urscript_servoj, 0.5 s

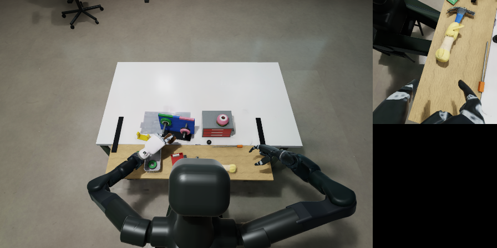R joints -85 -88 104 -10 38 -4 10, 389 -305 180, -17 47 -87, 95 30 -2, 64, tips 8 81 176, 8 161 189, -5 90 119, -23 94 124, -42 95 121. L joints -45 52 -64 9 50 5 53, 496 155 160, 73 -49 -47, 11 -59 80, 72, tips -15 94 166, -14 188 170, 1 110 113, 22 112 112, 38 116 113. Camera -89 12 1257, 53 4 -85, 4 -100 -1
servoj([-1.4795, -1.5275, 1.8072, -0.1662, 0.6611, -0.0716, 0.1729]) # right
rq_move(76) # right
set_thumb([0.008, 0.081, 0.176]) # right
set_index([0.008, 0.161, 0.189]) # right
set_middle([-0.005, 0.090, 0.119]) # right
set_ring([-0.023, 0.094, 0.124]) # right
set_little([-0.042, 0.095, 0.121]) # right
servoj([-0.7827, 0.9011, -1.1105, 0.1535, 0.8809, 0.0852, 0.9209]) # left
rq_move(57) # left
set_thumb([-0.015, 0.094, 0.166]) # left
set_index([-0.014, 0.188, 0.170]) # left
set_middle([0.001, 0.110, 0.113]) # left
set_ring([0.022, 0.112, 0.112]) # left
set_little([0.038, 0.116, 0.113]) # left

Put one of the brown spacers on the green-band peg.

rq_move(59) # right
set_thumb([0.008, 0.082, 0.176]) # right
servoj([-0.8231, 0.9684, -1.0942, 0.1225, 1.2023, 0.1404, 0.7746]) # left
rq_move(182) # left
